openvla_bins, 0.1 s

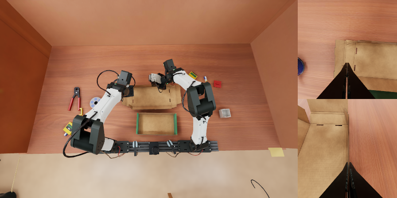R 30 -95 917, -67 23 71, -2 -96 28, 2. L -143 -43 853, -3 -1 100, 100 -7 3, 0. Camera 878, 0 -30 -95

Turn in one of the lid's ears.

128 128 128 128 128 128 0 127 117 132 121 128 128 0
